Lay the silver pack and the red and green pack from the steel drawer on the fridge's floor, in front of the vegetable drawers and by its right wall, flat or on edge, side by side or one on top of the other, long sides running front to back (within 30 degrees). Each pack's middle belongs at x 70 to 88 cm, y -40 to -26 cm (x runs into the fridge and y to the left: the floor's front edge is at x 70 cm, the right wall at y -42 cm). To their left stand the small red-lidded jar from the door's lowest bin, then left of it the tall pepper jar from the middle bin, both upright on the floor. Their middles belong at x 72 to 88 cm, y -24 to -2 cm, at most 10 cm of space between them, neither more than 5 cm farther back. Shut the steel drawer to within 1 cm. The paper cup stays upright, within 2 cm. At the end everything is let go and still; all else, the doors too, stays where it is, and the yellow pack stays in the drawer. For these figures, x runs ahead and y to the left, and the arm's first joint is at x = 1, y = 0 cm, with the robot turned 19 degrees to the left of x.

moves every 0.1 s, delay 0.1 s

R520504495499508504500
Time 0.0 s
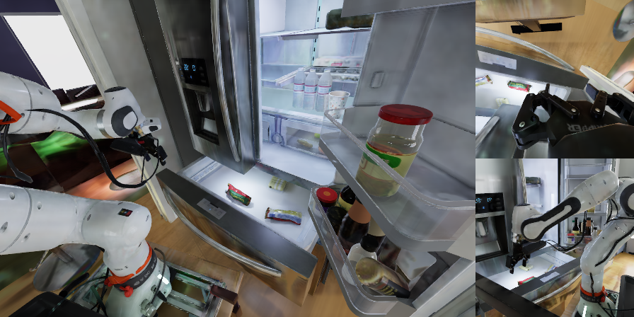C534 R396619424502599516409495540089e391519299

R539508490497516509500
R557511485496524513500
R566512483495528515500
R566513482494528516500
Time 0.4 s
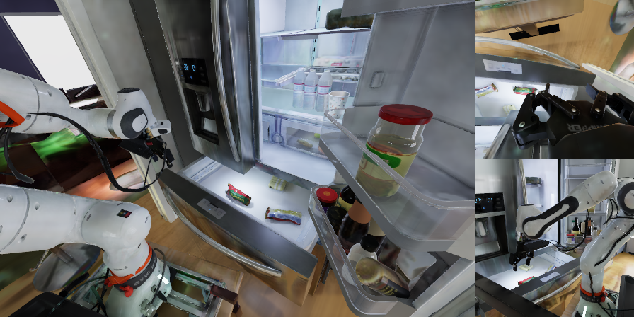C534 R410622421496599514418489557089e392519301

R564513482494528517500
R563513483494527518500
R563513484494527518500
R564511486494527518500
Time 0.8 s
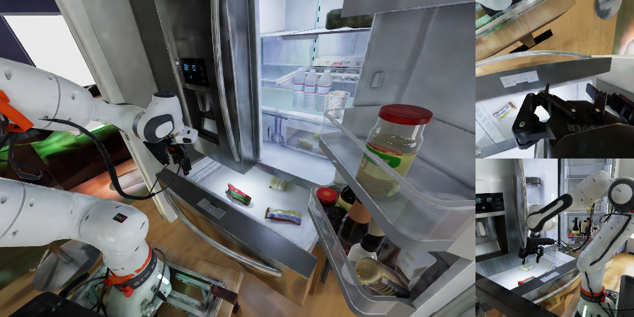C534 R430627414485598512441481578089e394517306

R564510489494527518500
R564511491494526518495
R564513493494526518495
R563517496494526518494
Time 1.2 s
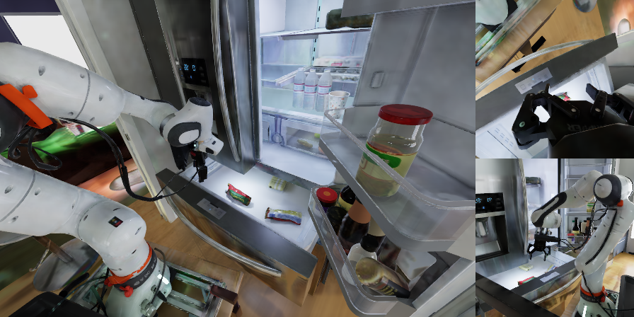C534 R448630409473595514469477592084e400515316

R562520499494527518500
R560524503493527518500
R558528507493527519500
R554533512492528519500
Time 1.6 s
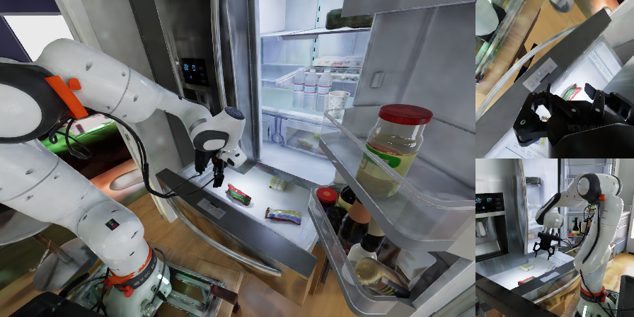C534 R465637407463591519498479598083e411514330

R552537516492528519500
R549542520492528519500
R546546524493528519500
R544550528493528519500
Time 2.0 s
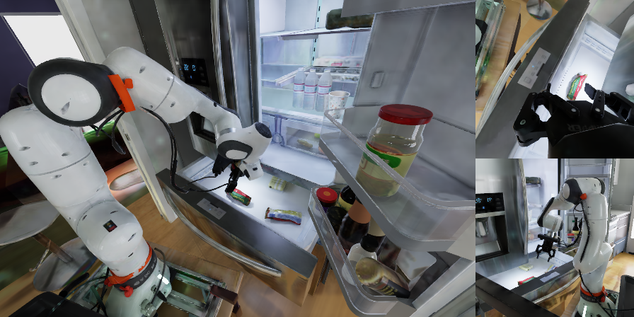C534 R478648411454585526529486595083e425519346

R542553531493527519500
R540554533493527519495
R538554534493527518500
R534549532494524517500
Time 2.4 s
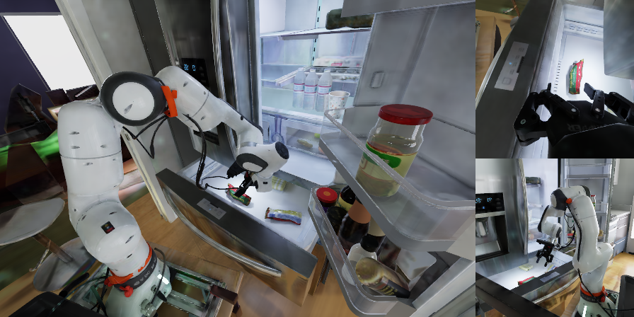C534 R488664418450579534555499584078e439530361

R531543530496522516500
R523527523498515512500
R516513517499509508500
R510501512500505505500
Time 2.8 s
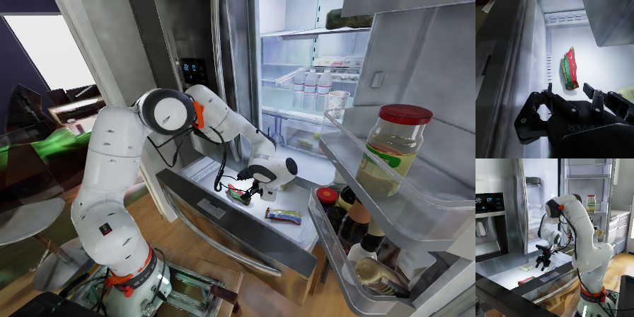C534 R494676422448576539567509573078e447540368

R507494510501503504500
R505492509501503503500
R504493507501502503500
R503496505501502502500
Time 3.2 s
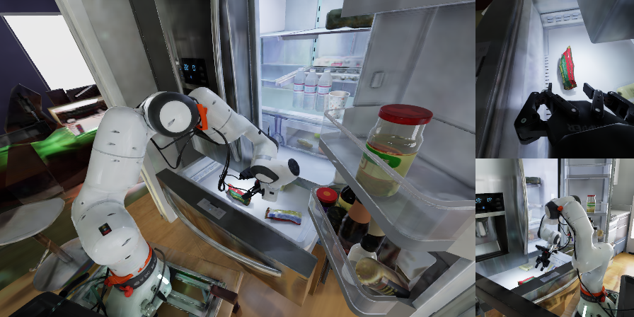C534 R495675424447575540568510572078e449542369

R502498503
hold
hold
R500502500
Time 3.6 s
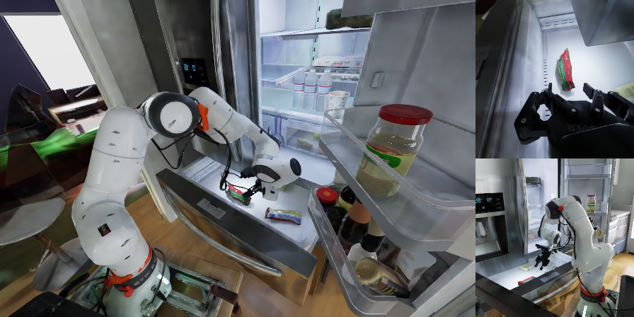C534 R496674425447574541569510571078e450542369

hold
hold
hold
hold
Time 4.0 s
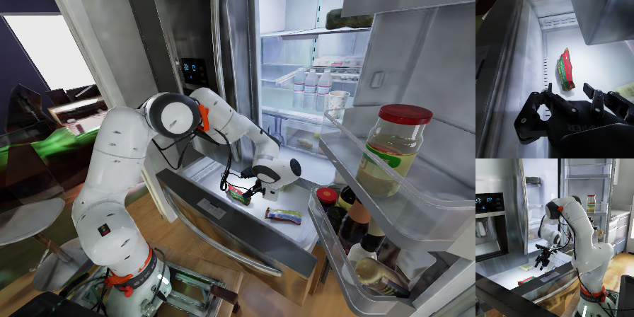C534 R496675425446574541569511572078e450543369

hold
R491509510502499501500
R483519519505498503500
R475530527507497504500
R473538530508496503500
R478541525507497502500
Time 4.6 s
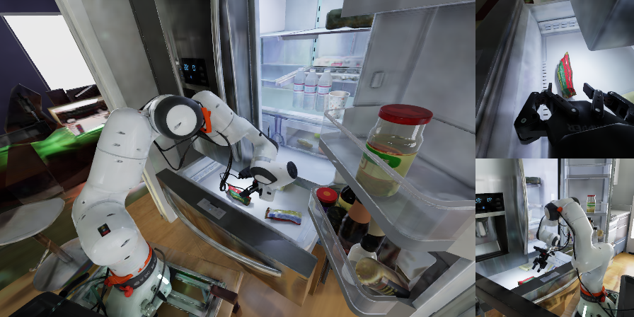C534 R490678431443570543568511572078e451545371

R484541520506497500500
R493539513504498499500
R498536509502499497500
R501532506501499497500
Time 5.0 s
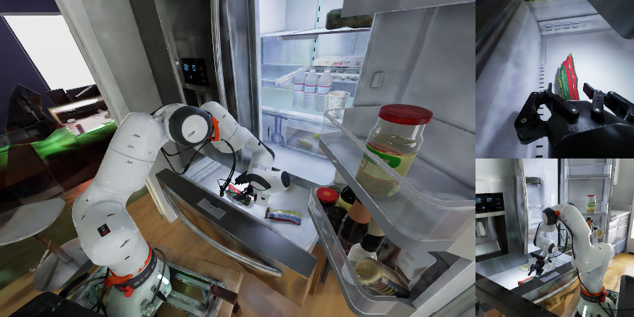C534 R483690438439565546567510574078e454553376

R502528504501499496500
R503519502501499496500
R504513501501499496500
R505507500501499496500
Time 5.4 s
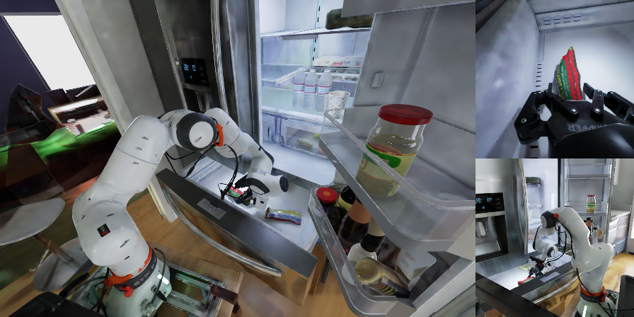C534 R482696439439565545566510574078e456557377

R505505499501499496500
R505504499501499496460
R504505498501499497460
R503504498501500497460
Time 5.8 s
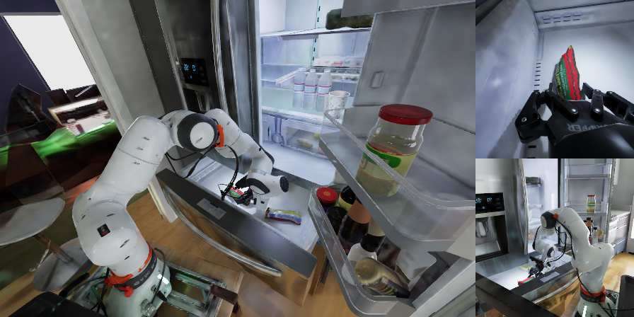C534 R483697439440566546566508574066e456558378

R501503498500500498460
R500502499500500499460
R498500499500500500460
R498500499500500500462
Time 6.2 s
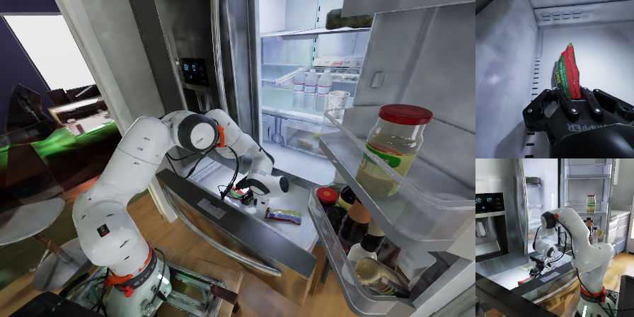C534 R484697439441567546566507575037e456558377

R498500499500500500463
R498500499500500500463
R498500499500500500463
R498500499
R498500499
R498500499
R498500499
R501486497
R503472495
R511458487
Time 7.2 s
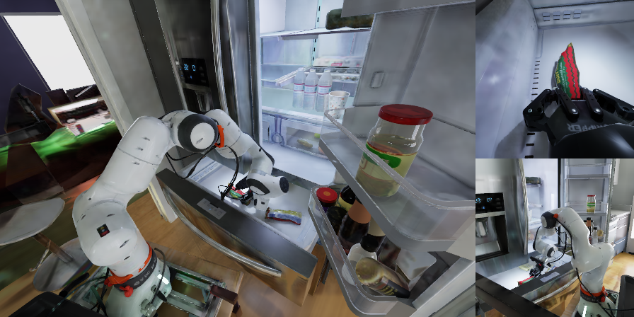C534 R484697439441566546566507575037e456557377

R520446481
R527442473
R529442468
R519456474498500503490
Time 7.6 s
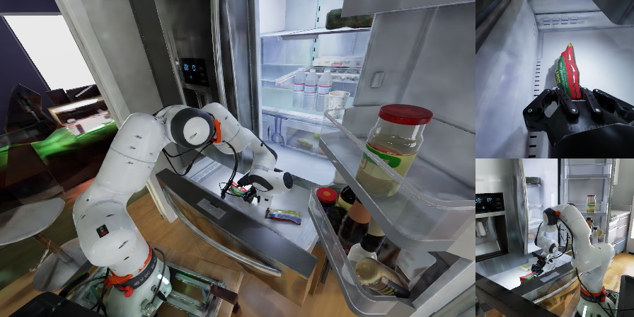C534 R491686434444568547567504574037e455552373

R509469482498499504490
R499481491497499504490
R494487495497498504490
R494488496497498504490
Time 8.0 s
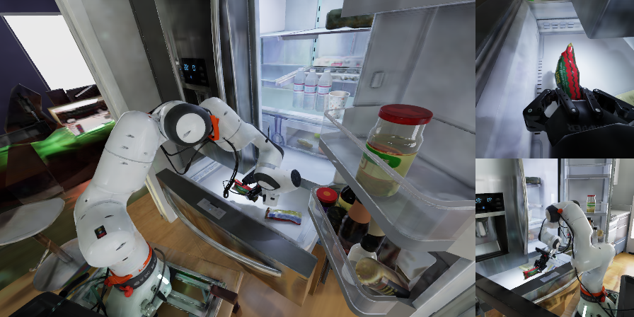C534 R494682431444567548567503574037e455548370

R496487497497499504490
R499488498498499503490
R502490499
R503493499
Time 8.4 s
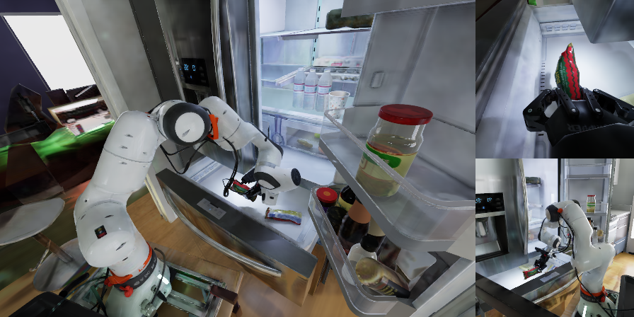C534 R493679430441567546566507575037e455548370

R503498500
R502501501
R501503501
R500503501
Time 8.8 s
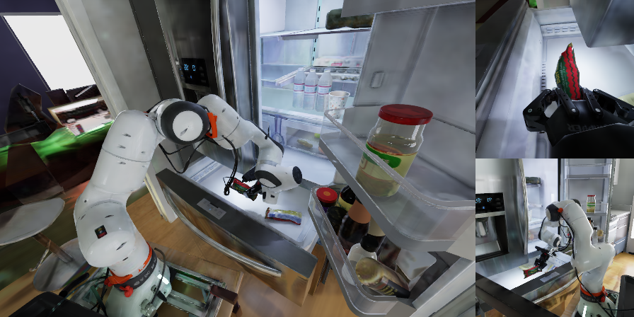C534 R493678429441567546566507575037e454547369

R501503501
R501503500
R502503500
R502503500
R501503500
R501502500
hold
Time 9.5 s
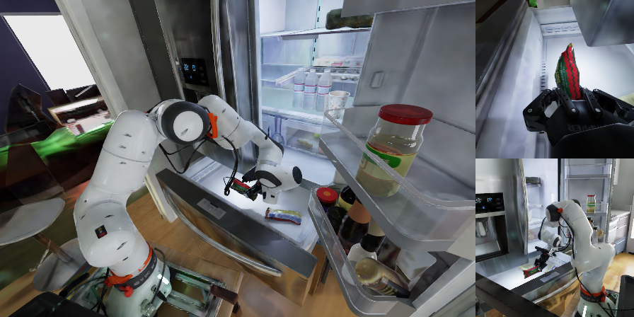C534 R493678430441567546566507575037e454547369

hold
hold
hold
R510497485498507495490
R520495469496514491490
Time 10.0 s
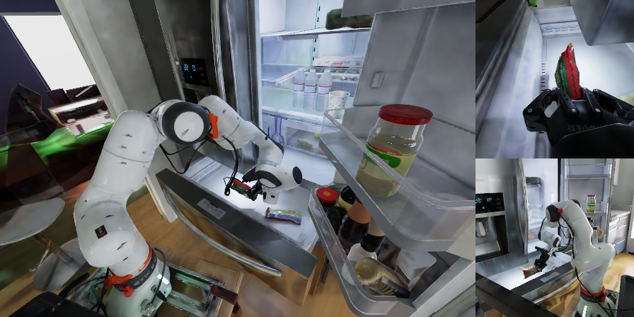C534 R494679429441567546566507575037e454546369

R530491452495521486490
R532484443494527483490
R530472447496531483490
R526464453498532484490
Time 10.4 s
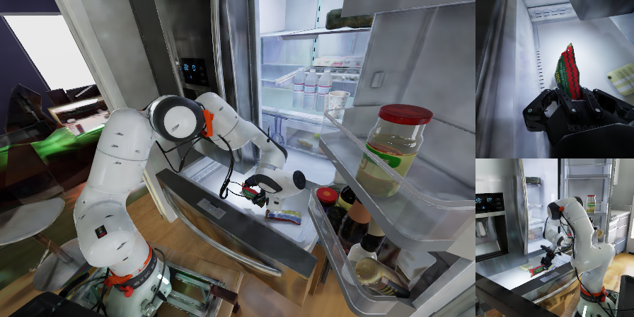C534 R507678415462577551581502558037e451541365

R521454468502533488490
R518448478504534490490
R515443491507535494490
R513440499509535496490
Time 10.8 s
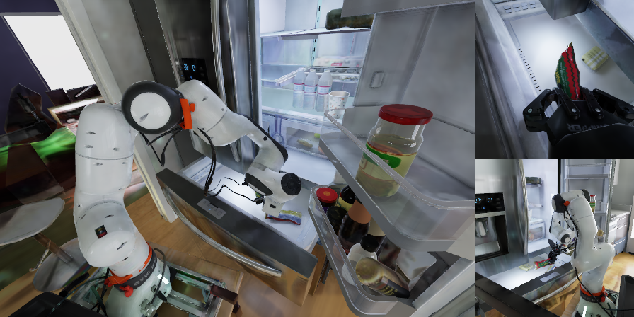C534 R518666409488578561595491530037e443530357

R513439504510535498490
R513439506510535499490
R518443507510535500490
R523446507510535500490
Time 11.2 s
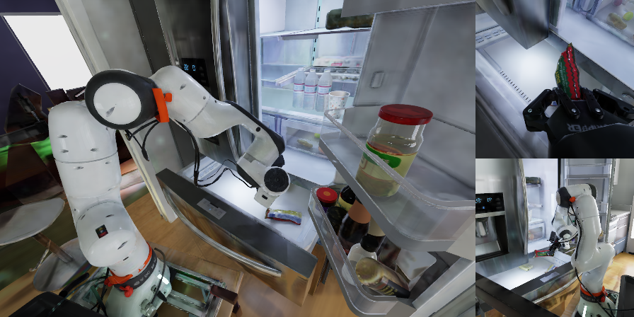C534 R526648413512570570599487496037e435524351

R537456505508535501490
R549465503506536502490
R566478501503534503490
R578490501501532504490
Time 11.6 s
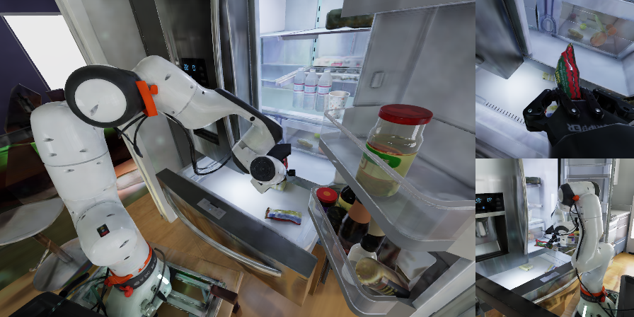C534 R540634416534564569593490464037e433522350

R588501501499531505490
R594510502498530505490
R597514502498530505490
R598515501497529505490
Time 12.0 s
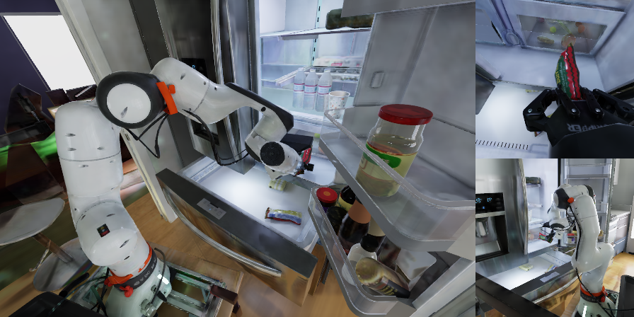C534 R563632417548565559580496440037e440529358

R587522499497525503490
R576527498497522502490
R554535497498516500490
R536539496498511499490
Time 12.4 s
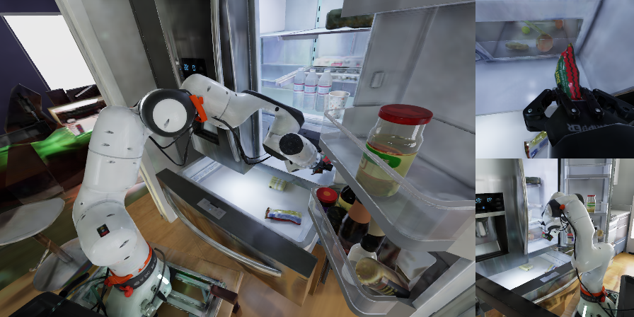C534 R584638419554568549568499427037e451542367

R523533494498508498490
R515525493499506498490
R511512494500505497490
R509503494500505497490
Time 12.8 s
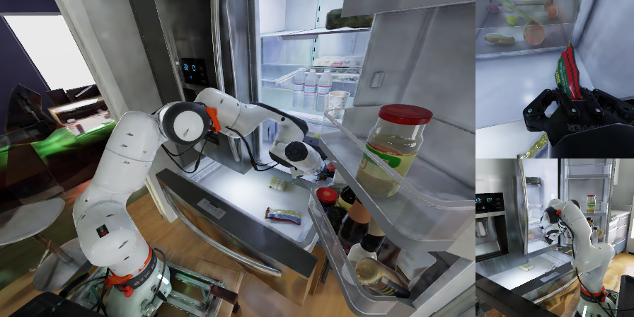C534 R588648419555570547566499425037e456549371

R507499493499504497490
R505499492499504497490
R504499492499504497490
R504500492499504497490
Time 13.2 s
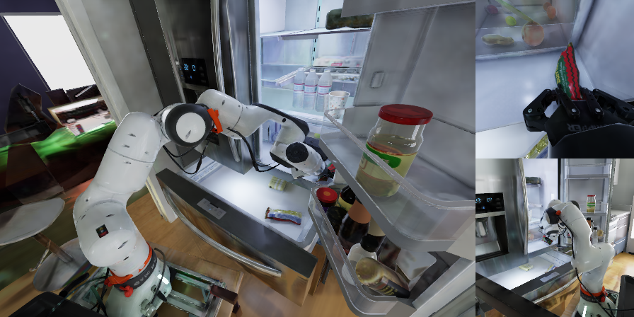C534 R588647419556569546565498424037e456550371

R503500493499503498490
R503500495
R502499497
hold
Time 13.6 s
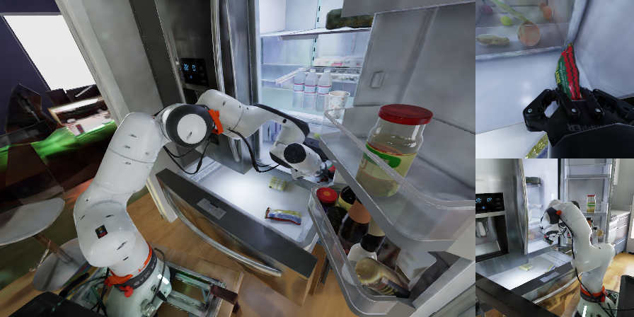C534 R589647418558568544563497422037e457550370

hold
hold
R499500501500500500530
R499500501500500500530
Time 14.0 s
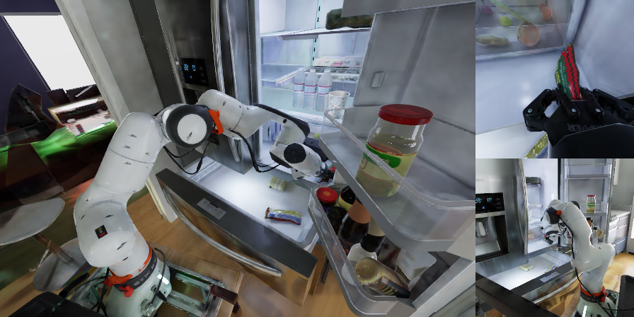C534 R589647418558568544563497422037e457551370

R500500500500500500530
R499500500500500500523
R495485500500500500514
R491470500499500500505
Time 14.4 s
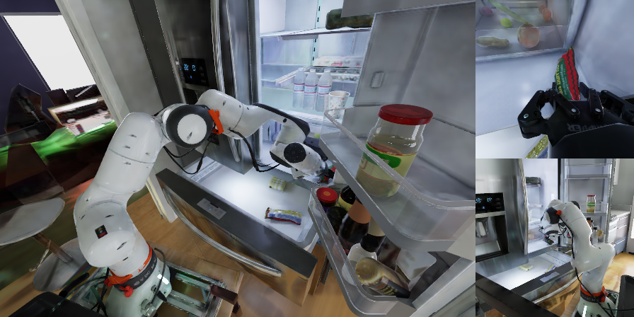C534 R590646418559568544562496422068e456549370

R476457500495495500500
R461450500491491501500
R442466497486486502500
R428484495482482503500
